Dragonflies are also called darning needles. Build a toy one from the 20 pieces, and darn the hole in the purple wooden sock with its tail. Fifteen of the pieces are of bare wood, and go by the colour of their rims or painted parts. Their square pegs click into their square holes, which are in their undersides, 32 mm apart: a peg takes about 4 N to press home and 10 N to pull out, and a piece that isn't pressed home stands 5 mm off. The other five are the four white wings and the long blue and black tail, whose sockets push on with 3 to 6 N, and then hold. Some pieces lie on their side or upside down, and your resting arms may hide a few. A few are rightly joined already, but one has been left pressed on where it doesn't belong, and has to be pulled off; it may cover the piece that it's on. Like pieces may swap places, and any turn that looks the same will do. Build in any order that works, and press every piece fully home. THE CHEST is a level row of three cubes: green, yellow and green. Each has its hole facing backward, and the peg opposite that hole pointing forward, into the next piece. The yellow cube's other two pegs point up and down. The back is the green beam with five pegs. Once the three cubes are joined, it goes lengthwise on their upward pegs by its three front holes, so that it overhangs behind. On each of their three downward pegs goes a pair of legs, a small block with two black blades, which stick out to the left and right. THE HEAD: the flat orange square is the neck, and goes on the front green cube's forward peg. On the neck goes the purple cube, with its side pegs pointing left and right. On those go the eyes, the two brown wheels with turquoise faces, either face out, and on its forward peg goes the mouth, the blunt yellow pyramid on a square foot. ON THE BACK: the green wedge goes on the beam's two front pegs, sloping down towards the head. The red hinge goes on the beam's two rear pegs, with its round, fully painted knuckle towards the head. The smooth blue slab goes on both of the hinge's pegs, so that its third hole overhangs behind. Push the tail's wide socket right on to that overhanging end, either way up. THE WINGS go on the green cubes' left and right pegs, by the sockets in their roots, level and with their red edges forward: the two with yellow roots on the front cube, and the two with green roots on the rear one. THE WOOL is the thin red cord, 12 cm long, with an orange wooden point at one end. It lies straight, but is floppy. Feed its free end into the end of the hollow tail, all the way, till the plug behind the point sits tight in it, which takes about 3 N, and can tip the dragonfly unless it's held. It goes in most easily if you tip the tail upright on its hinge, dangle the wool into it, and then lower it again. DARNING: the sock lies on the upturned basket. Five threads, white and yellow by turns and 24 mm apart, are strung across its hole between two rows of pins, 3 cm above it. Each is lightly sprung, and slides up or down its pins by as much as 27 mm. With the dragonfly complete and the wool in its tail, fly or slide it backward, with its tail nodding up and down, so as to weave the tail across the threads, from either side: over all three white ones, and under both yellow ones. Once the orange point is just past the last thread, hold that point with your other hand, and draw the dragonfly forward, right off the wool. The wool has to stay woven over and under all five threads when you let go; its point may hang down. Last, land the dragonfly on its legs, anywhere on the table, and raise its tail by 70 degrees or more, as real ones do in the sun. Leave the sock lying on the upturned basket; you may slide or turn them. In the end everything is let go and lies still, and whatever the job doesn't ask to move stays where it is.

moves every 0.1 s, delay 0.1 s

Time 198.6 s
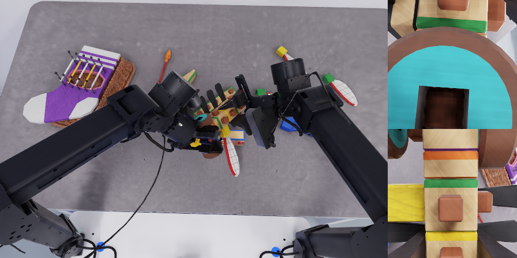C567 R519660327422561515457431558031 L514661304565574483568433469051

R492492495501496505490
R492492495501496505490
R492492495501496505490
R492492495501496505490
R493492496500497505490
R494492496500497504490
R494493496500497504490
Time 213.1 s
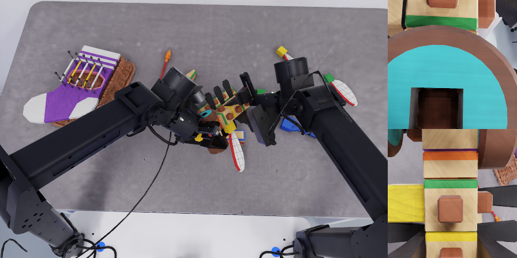C567 R523663331429566523456432559031 L517663308572565476555425463051

R478483481497489513490 L503502506
R478483481497489512490 L504502506
R478484481497489512490 L504503506
R478484481497489512490 L504502506
R478484481497489512490 L504504506
R478484481497489512490 L505505505
R478484481497489512490 L507507505503500498490
R478483481497489512490 L508509504503501498490
R478483481497489513490 L508508505503500499490
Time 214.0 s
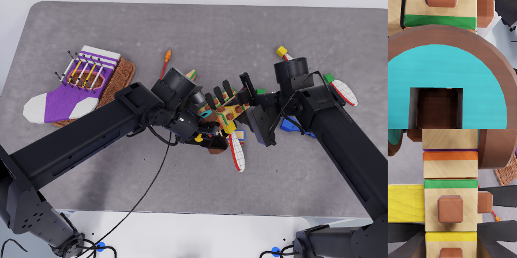C567 R523663331429567522455433559031 L517664307573564476554425463051

R477482481497489513490 L508510504503500499490
R476481481497489514490 L509512504503501499490
R475481481497489514490 L509510503503501499490
R474479481497489515490 L508509503
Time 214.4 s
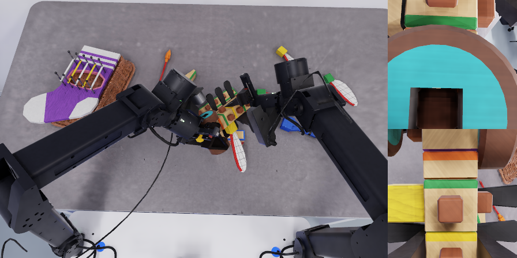C567 R524664331430568523455434560031 L518665308573563476553424462051

R473478481497488515490 L507508503
R473478481497488516490 L507507503
R473478481497488516490 L507507503
R473477481497488516490 L507507502
R473477481497488516490 L507507502
R473477480497488516490 L507507503
R473477480497489516490 L507507503
R473477480497489516490 L506506502
R473477481497489516490 L506506502
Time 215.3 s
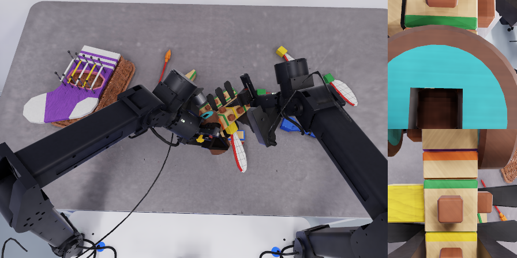C567 R524664331431568523455434560031 L518665308573563476553424462051

R473477481497488516490 L506506502
R473477481497488516490 L506506502
R473477480497488516490 L506506503
R473477481497488516490 L507506503
R473477481497488516490 L506506502
R473477480497488516490 L506506502
R473477480497488516490 L506506502
R473477480497488516490 L506506503
R473477481497488516490 L506506503
R473477480497488516490 L506506502
R473477480497488516490 L506506502
R473477481497488516490 L506506502
R473476480497488516490 L506506502
R473476480497488516490 L506506503
R473477481497488516490 L506506503
R473477481497488516490 L506506502
R473477480497488516490 L506506502
R473476480497488516490 L506506503
R473477481497488516490 L506506503
R473477481497488516490 L506506502
R473476480497488516490 L506506503
R473476480497488516490 L506506503
R473477481497488516490 L506506502
R473477481497488516490 L506506502
R473477480497488516490 L506506503
R473476480497488516490 L506506503
R473477481497488516490 L507507503
R473477481497488516490 L508509504503500500490
R473476481497488516490 L510511506504500500490
R472476480497488516490 L511512507505499500490
R471475479497488516490 L510512506505499500490
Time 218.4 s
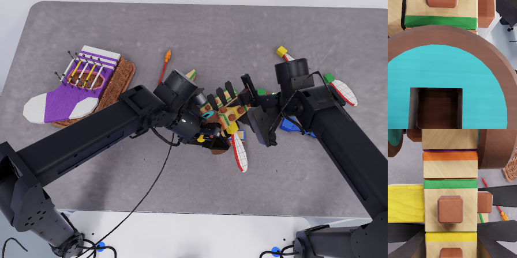C567 R525665331432569523454435560031 L519666308574563476552424461051

R470474479497487517490 L509510505505500500490
R469474479497487518490 L508509504504500500490
R468473478497487518490 L508509503503500500490
R468473478497487518490 L508508503503500500490
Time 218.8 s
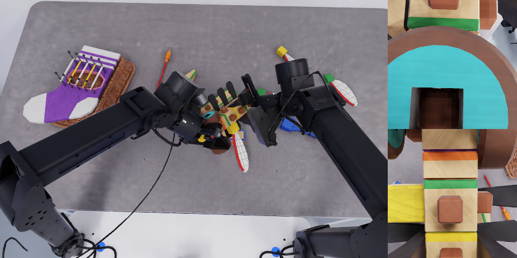C567 R526665331433570524454435560031 L519667309574563477552425460051

R468473478497487518490 L508508503503500500490
R468473478497487518490 L508508503503500500490
R468473478497487518490 L508508503503500500490
R468473478497487518490 L508508503503500501490
R468473478497487518490 L508508503503500501490
R468473478497487519490 L507508503503500500490
R467473478497486519490 L507507502503500500490
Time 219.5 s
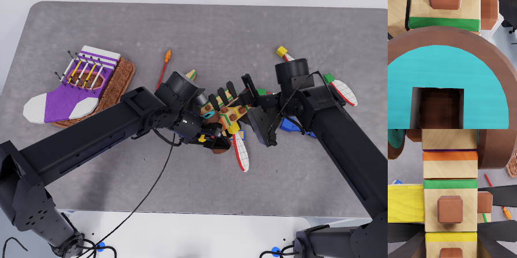C567 R526665332433570524454435561031 L520667309574563478552425460051

R467472478497486519490 L507507502
R467472478497487519490 L507507502
R467472478497487519490 L507507502
R467472478497486519490 L507507502
R467472478497486519490 L507507502
R467472478497487519490 L507507502
R467472478497487519490 L507507502
R467472478497486519490 L507507502
R467472478497486519490 L507507502
R467472478497487519490 L507507502
R467472478497487519490 L507507502
R467472478497487519490 L507506502
R467472478497487519490 L507507502
R467472478497486519490 L507507502
R467472478497486519490 L507507502
R467472478497487519490 L507507502
R467472478497487519490 L507507502
R467472478497487519490 L507507502
R467472478497486519490 L507507502
R467472478497487519490 L507507502
R467472477497486519490 L507507502
R467472478497486519490 L507507502
R467472478497487519490 L507507502
R467472478497487519490 L507507502
R467472478497486519490 L507507502
R467472478497487519490 L508508503
R467472478497486519490 L509509503
R467472478497486519490 L511510504503501499490
R467472477497486519490 L513512505503502498490
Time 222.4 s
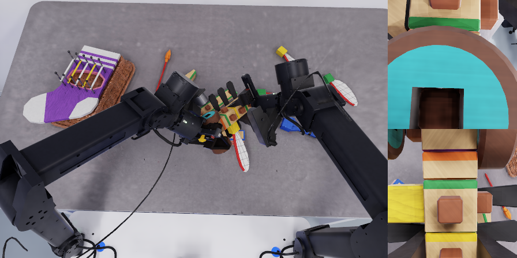C567 R526666332434571525453435560031 L520668309574563478552425460051

R466471477496486520490 L512511504503502499490
R463470476496485521490 L510508503503501499490
R461469475496485522490 L509507502503501499490
R461468475496485522490 L509507502503501499490
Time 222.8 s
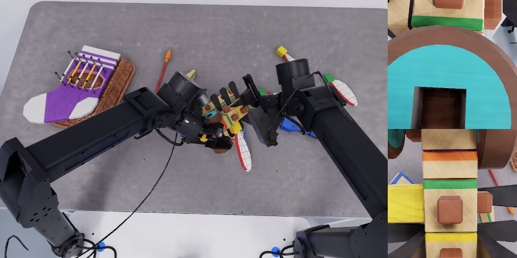C567 R528666332436572526453436561031 L521669310575563477551424460051

R461469475496485522490 L509507502503501499490
R461469475496485522490 L509507502503501499490
R461468475496485522490 L509506502503501499490
R461469475496485522490 L509507502503501499490
R461469475496485522490 L509507502503501499490
R461469475496485522490 L509507502503501499490
R461469475496485522490 L509507502503501499490
R461468475496485522490 L509507502503501499490
R461469475496485522490 L509507502503501499490
R461469475496485522490 L509507502503501499490
R461468475496485522490 L509507502503501499490
R461469475496485522490 L509507502503501499490
R461469475496485522490 L509507502503501499490
R461469475496485522490 L509507502503501499490
R461469475496485522490 L509507502503501499490
R461468475496485522490 L509507502503501499490
R461469475496485522490 L509507502503501499490
R461469475496485522490 L509507502503501499490
R461469475496485522490 L510508503504501499490
R461469475496485522490 L511509503504502498490
R461469475496484522490 L513510504504503497490
R460468474496484523490 L515511504505503496490
R459467474496484524490 L514510503504503496490
R457466473496483525490 L512508503504502497490
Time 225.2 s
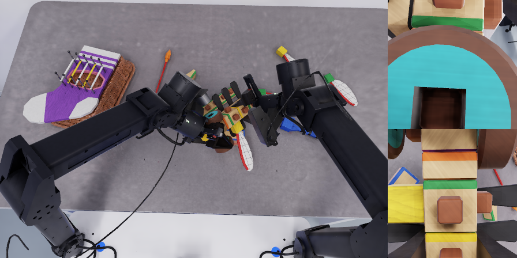C567 R529667333438574527452438562031 L522670311576561476548423458051

R456465472496483525490 L511507502504502498490
R455464472496482525490 L510506502504501499490
R455464472496482525490 L510507502504501499490
R455464472496483525490 L510507502504501499490
R455464472496482526490 L510507502504501499490
R455465472496482525490 L510507502504501499490
R455464472496482525490 L510507502504501499490
R455464472496482526490 L510507502504501499490
R455464472496483526490 L510507502504501499490
R455464472496482525490 L510507502504501499490
R455464472496482525490 L510507502504501499490
R455464472496482525490 L510507502504501499490
R455464472496482525490 L510507502504501499490
R455464472496482525490 L510507502504501499490
R455464472496482525490 L510507502504501499490
R455464472496482525490 L510506502504501499490
R455464472496482525490 L510507502504501499490
R455464472496482526490 L510507502504501499490
R455464472496482526490 L510507502503501499490
R455464472496482525490 L510507502504501499490
R455464472496482525490 L513509503504502497490
R455464472496482525490 L517511505505502495490
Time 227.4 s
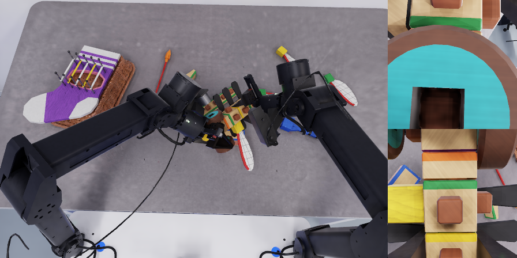C567 R529668333439574527452438562031 L522670311576560476547423458051

R454464472496482526490 L516510505505502496490
R451462471495481528490 L513508503504501498490
R450461470495481529490 L511506503504501499490
R449461470495481529490 L510504505504501499490
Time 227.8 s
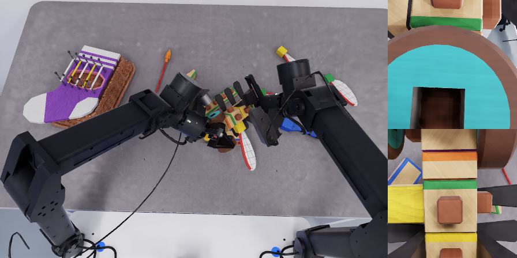C567 R531668333441576528451439562031 L523671311578558475545422457051

R449461470495481529490 L507501507504501499490
R449461469495480529490 L505499508504501499490
R449462468495480528490 L506500507503500499490
R450464466494480528490 L506500507503500499490
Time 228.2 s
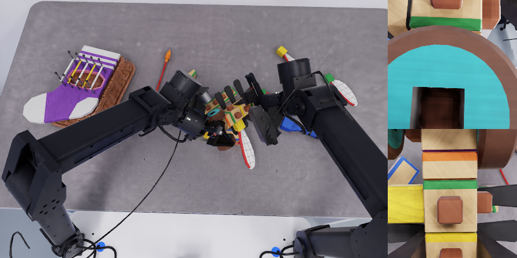C567 R530667335440574530453437562031 L523670312577558475545422456051

R451465466494479527490 L506501507503500499490
R451465466494479527490 L506500508504499498490
R452466465494479527490 L507501508504499498490
R452467465494479527490 L507502508504499499490
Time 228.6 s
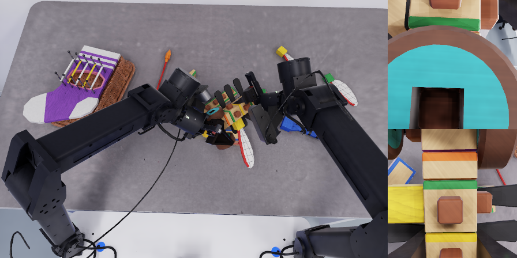C567 R530667335440574530453437562031 L522669313577558474544422456051

R452467465494479526490 L507503508504499499490
R452467465494479526490 L507503508504499499490
R453467464494479526490 L508504508504499499490
R453467464494479526490 L507504508504499499490
R453468464494479526490 L507504508504499499490
R453467464494479526490 L508504508504499499490
R453467465494479526490 L508505507504499499490
R453467464494479526490 L509506507504499499490
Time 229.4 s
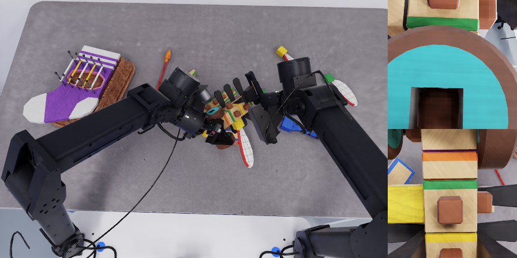C567 R530667335440574530454437562031 L522669313578557474543421456051

R453468464494479526490 L511508506504500499490
R453468465494479526490 L513510505504501499490
R452467465494479526490 L513510506505500499490
R451465465494479527490 L514511505506500499490
R450465465494478527490 L515513504506501499490
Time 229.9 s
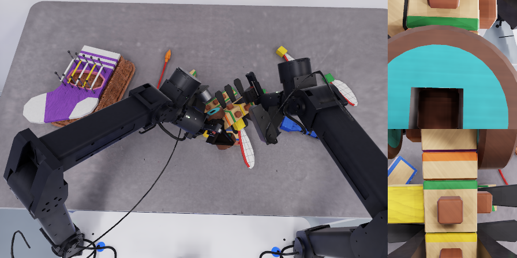C567 R531667335441575530453437563031 L523670313578556472542421456051

R450465464494478527490 L515512504505501499490
R448464464494478528490 L513511504505500500490
R447462464495478529490 L512509504506500500490
R447462464495478529490 L512509504506500500490
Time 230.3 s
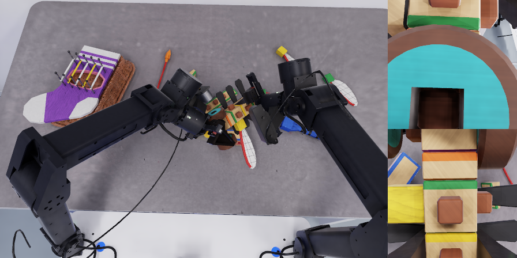C567 R531668335442575530453438563031 L524671313578556472541420456051

R447462464495478529490 L512509504506500500490
R447462464495478529490 L512509504506500500490
R447462464495478529490 L512509504506500500490
R447462464495478529490 L512509504506500500490
R447462464494478529490 L512509504506500500490
R447462464494478529490 L512508504506500500490
R447462464495478529490 L512509504506500500490
R447462464495478529490 L512509504506500500490
R447462464495478529490 L512508504506500500490
R447462464494478529490 L512508504506500500490
R447462464494478529490 L512509504506500500490
R447462464494478529490 L512509504506500500490
R447462464494478529490 L512508504506500500490
R446462464494478529490 L512508504506500500490
R447461464494478529490 L512508504506500500490
R447462464494478529490 L512508504506500500490
R447462464494478529490 L512508504506500500490
R447462464494478529490 L512509504506500500490
R500500500500500500490 L500500500500500500490
hold
R498498499 L500501499
R498498499
R497498499 L501503501
R497498499 L502504501501500500490
R497498499 L504505502502501500490
R497498499 L506507503502501499490
R496497498 L506506503
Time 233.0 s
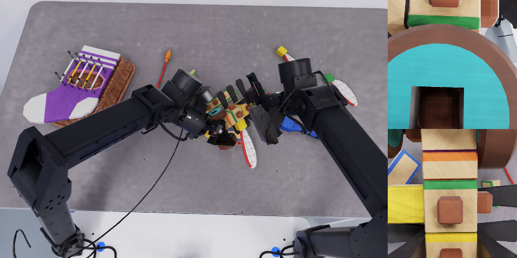C567 R532668335444576531452439563031 L524672313578556472541421455051

R494497497500498503490 L504504501
R493496496499497504490 L503503500
R492496496499497504490 L503503500
R492496496499497504490 L503503500
R492495496499497504490 L502502500
R492496496499497504490 L502502499
R491496496499497504490 L502503499
R491496496499497504490 L502503500
R491496496499497504490 L502503500
R492496496499497504490 L502503499
R492496496499497504490 L502503499
R491496496499497504490 L502503500
R491496496499497504490 L502503500
R492496496499497504490 L502502499
R491496496499497504490 L502503499
R491496496499497504490 L502503500
R492496496499497504490 L502502500
R491496496499497504490 L502503499
R491495496499497504490 L502503499
R491496496499497504490 L502503500
R492496496499497504490 L502503500
R491496496499497504490 L503503500
R491496496499497504490 L505504500501501499490
R492495496499497504490 L507505501
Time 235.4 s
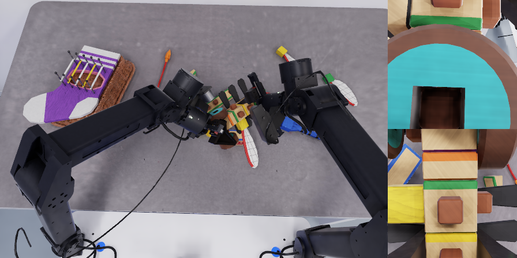C567 R533669336445577532452439563031 L525672314578555472540420454051

R491495496499497504490 L509506502502502498490
R489495495499496505490 L507505501502502498490
R487494495499496506490 L506504500
R485493494499495507490 L504502500
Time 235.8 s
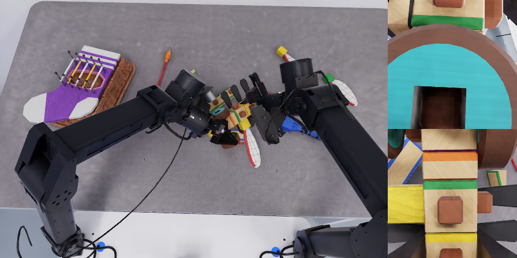C567 R535669336447578533451440564031 L526673314579554471538420454051

R485493494499495507490 L504502500
R485493494499495507490 L504502500
R485493494499495507490 L504502500
R485493494499495507490 L504502500
R485493494499495507490 L504502500
R485493494499495507490 L504502500
R485493494499495507490 L504502500
R485493494499495507490 L504502499
R485493494499495507490 L504502500
R485493494499495507490 L504502500
R485493494499495507490 L504502500
R485493494499495507490 L504502500
R485493494499495507490 L504502499
R485493494499495507490 L504502500
R485493494499495507490 L504502500
R485493494499495507490 L504502500
R485493494499495507490 L504502500
R485493494499495507490 L504502500
R485493494499495507490 L504502500
R485493494499495507490 L505502500
R485493494499495507490 L507503500501501498490
R485493494499495507490 L509504501501502497490
R484492494499495508490 L511504502501503496490
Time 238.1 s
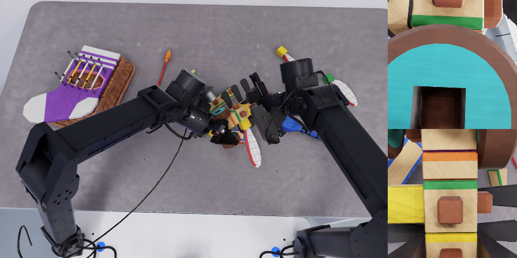C567 R536670336449579534451441564031 L527674315580553471536420453051

R482492493499494509490 L509503501501503497490
R479491492498494510490 L507502499
R478490492498493510490 L505501499
R478490491498493510490 L505501499
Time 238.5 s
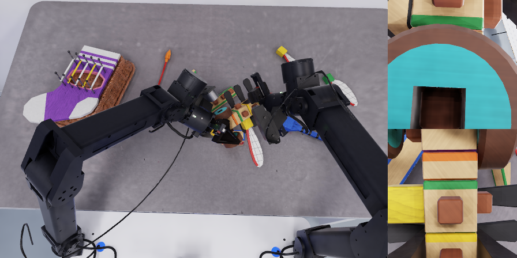C567 R537670337450580534451442565031 L528674315580552470534419453051

R477490491499493511490 L505501499
R478490491499493511490 L505502499
R478490491499493510490 L505501499
R478490491498493510490 L505501499
R478490491498493510490 L505501499
R478490491498493510490 L505501499
R478490491498493510490 L505501499
R478490491498493510490 L505501499
R478490491498493510490 L505501499
R478490491498493511490 L505501499
R477490491498493510490 L505501499
R477490491498493510490 L505501499
R478490491498493510490 L505501499
R478490491498493510490 L505501499
R478490491499493510490 L505501499
R478490491498493510490 L505501499
R478490492498493510490 L505502499
R478490491498493510490 L505501499
R477490491499493511490 L509503501501502498490
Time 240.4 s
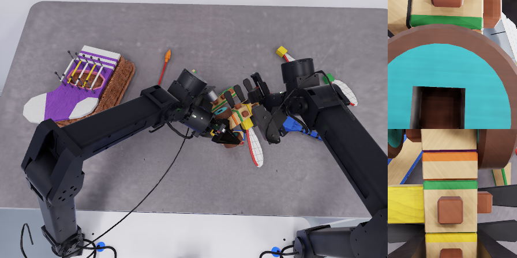C567 R537670337450580534451442565031 L528674315580551469534419453051

R477490491499493511490 L513505502502503497490
R476489491498493511490 L512504501502502497490
R473487490498491512490 L510501500502502497490
R472487489498491513490 L507498501502501498490
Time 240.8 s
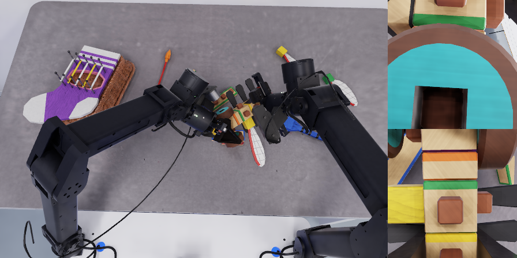C567 R538671337453581536451443565031 L529675316580550468532418452051

R471488488498491514490 L506498502502501498490
R471487488498491514490 L503496504
R471488488498490514490 L501494506
R471489486497490513490 L501494505
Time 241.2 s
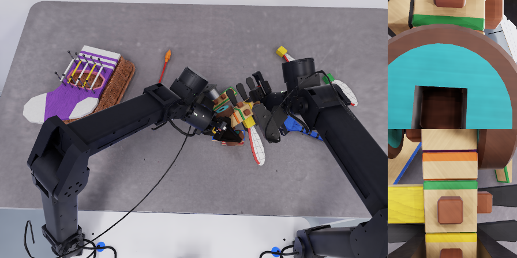C567 R538670338452580537452441565031 L529674317580550468531418452051

R472490485497490512490 L502496505
R474492484496490512490 L503497505
R474492484496490511490 L503496506
R474493484496489511490 L503497505
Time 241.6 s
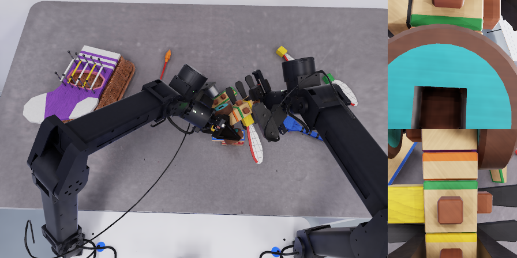C567 R537669339452579538453440565031 L528673317580550467531418452051

R474493483496489511490 L503498505503500499490
R474494483496489511490 L504498504503500499490
R475494483496489511490 L504499504503500499490
R475494483496489511490 L504499505503499498490
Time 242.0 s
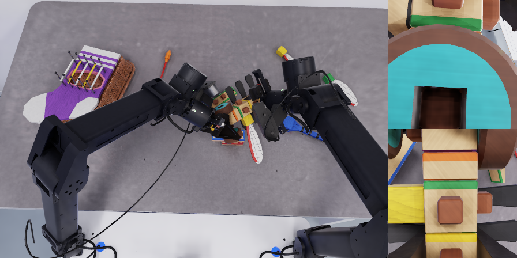C567 R537669339452579538453440565031 L528673317580550467531418452051

R475494483496489511490 L504499505503499498490
R475494483496490511490 L504499505503499499490
R475494483496490511490 L504498505
R475494483496490511490 L504499504
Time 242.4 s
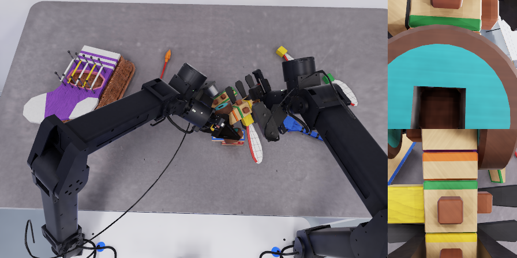C567 R537669339452579538453440565031 L528673317580549466530418452051

R475494483496489511490 L503497505
R475494483496489511490 L503496506
R475494483496489511490 L502496507
R475494483495489510490 L502496508503499498490
R476494483495490510490 L502497507503499499490
R476495483495490510490 L502497508503499499490
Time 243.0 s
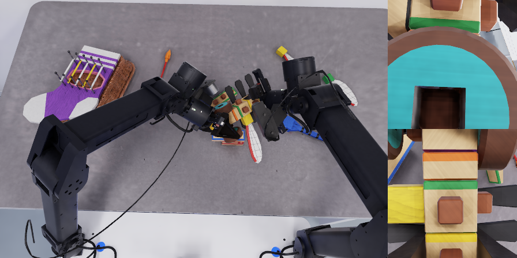C567 R537668339451578538453439564031 L528672318580549466530417453051

R476496483495490510490 L501497508503499499490
R477496483496490510490 L502497509503499499490
R477496482495490509490 L502497509503499499490
R477497482495490509490 L502498508503499499490
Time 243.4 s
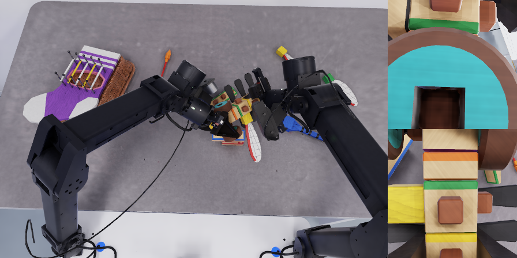C567 R537668339450578539454438564031 L527672318580549466531417453051

R478497481495490509490 L498497504503499499490
R478497481495490509490 L498497504503499499490
R478497482495490509490 L499497505503499499490
R480497483495490508490 L500498507503499499490
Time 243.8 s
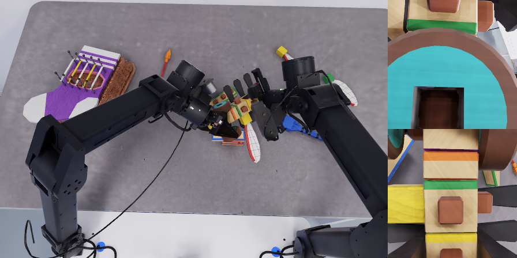C567 R536668339449577538454438564031 L527671318580549465530417453051

R480498483495491508490 L500498507503499499490
R481498483495491508490 L500498508503498499490
R481498483495491508490 L501498508503498500490
R481498483495491508490 L501498509503498500490
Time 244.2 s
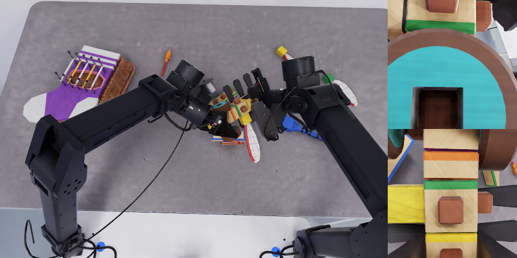C567 R536668339449577538454438564031 L527671318580548465529417453051

R481498483495491508490 L501498509503498500490
R481498483495491508490 L501498509504498499490
R481498483495491508490 L501498509504498499490
R481498483495491508490 L502499510504499499490
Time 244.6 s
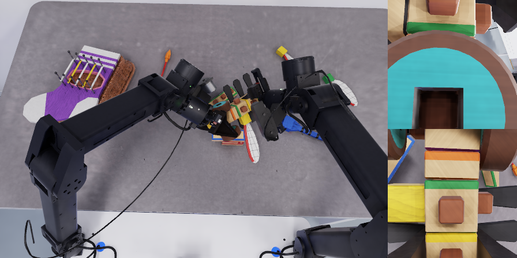C567 R536668339449577538454438564031 L526670318580548465530417453051

R481498483495491508490 L502499510504499499490
R481498483495491508490 L502499510504499499490
R481498483495491508490 L501499509503498499490
R481498483495491507490 L501499509503498499490
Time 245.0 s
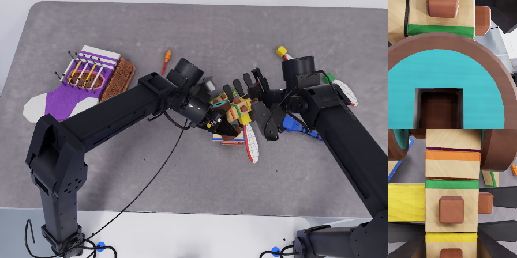C567 R536668339449577538454438563031 L526670319580548465529417453051

R481499483495491507490 L498496504503498499490
R482499483495491507490 L499495504503498499490
R483498483495491507490 L501495506503498500490
R484499484495492507490 L503496508503498500490
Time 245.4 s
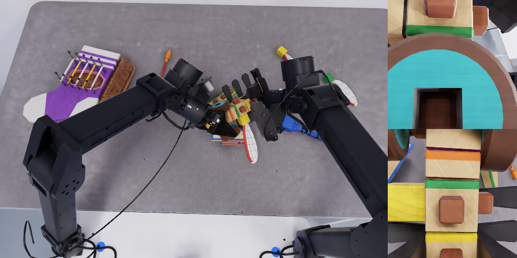C567 R535668339448577538454438563031 L526670318580548465530417453051

R484499484495492506490 L503495508503499499490
R485500484495492506490 L503496508503499499490
R485500484495492506490 L503497508504499499490
R484500484495492506490 L503497508504499498490
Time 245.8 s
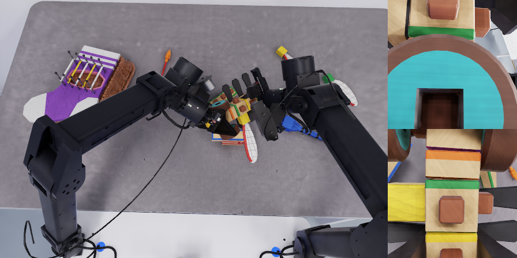C567 R535667339448576538454437563031 L526669319580550466531417453051

R484500484495492506490 L502497508504499498490
R485500484495492506490 L502496508504499498490
R485501484495492506490 L502496508504499498490
R484501483495492506490 L502496509504499498490
R484500484495492506490 L502495509504499498490
R485501484495491506490 L502495509504499498490
R485501483495491506490 L502496509503499498490
R485501483495491506490 L502496509503499498490
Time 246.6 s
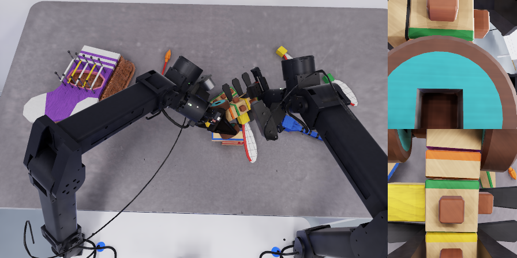C567 R535667339447576538455437563031 L526669319580550466531418453051

R484502483495491505490 L502496509503499498490
R484501483495491505490 L502496508503499498490
R484501483495491505490 L502496508504499498490
R485502483495491505490 L502496508504499498490
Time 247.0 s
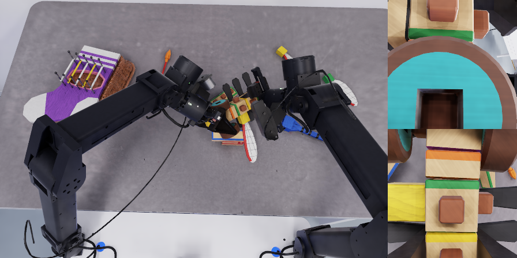C567 R535667339447576538455437563031 L526669319580549466531417453051

R485502483495491505490 L502496509504499498490
R484502483495491505490 L502496509504499498490
R484502483495491505490 L502496509504499498490
R485502482495491505490 L502496509504499498490
R485502482495491505490 L502496509504499498490
R484502482495491505490 L502496509504499498490
R484502482495491505490 L502496509504499498490
R485502483495491505490 L502496508503499498490
R485502482495491505490 L502496508503499498490
R484502482495491505490 L502496508504499498490
R485502482495491505490 L502496508504499498490
R485503482495491505490 L502496509504499498490
R485503482495491505490 L502496509504499498490
R485503482495491505490 L502496509503499498490
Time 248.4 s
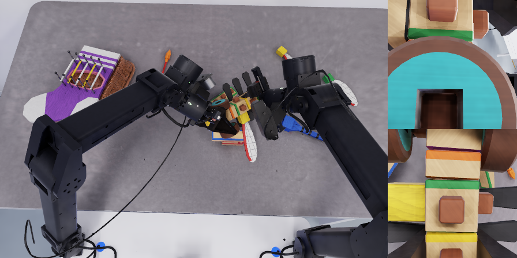C567 R535667339447576539455437563031 L525668319580550466531418453051

R485502482494491505490 L502496509503499498490
R485502482494491505490 L502496509504499498490
R485503482494491505490 L502496509504499498490
R485503481494491505490 L502497509504499498490
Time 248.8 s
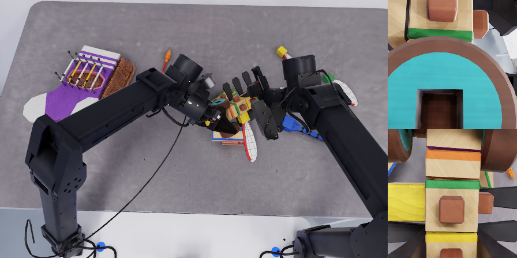C567 R535666339447576539455436563031 L525668319580549465531417453051

R485503481494491505490 L502497509504499498490
R485503481494491505490 L502497509504499498490
R485503481494491505490 L502497509504499498490
R485503482494491505490 L502497509504499498490
R485503482494491505490 L502497509504499498490
R485503481494491505490 L502497509504498498490
R485504481494491505490 L502497509504498499490
R485504481494491505490 L502497509504498499490
R485503482494491505490 L502497509503499499490
R484503482494491505490 L502497509503499498490
R484504481494491505490 L502497509504499498490
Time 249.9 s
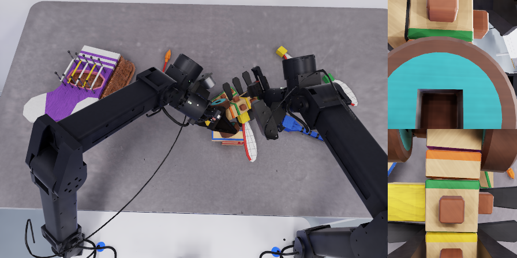C567 R535666340447576539455436563031 L525668319579550465531417453051

R485504481494491505490 L500500500500500500490
R485504481494491505490
R485503482495491505490 L499500501
R485502483495491505490 L499499503
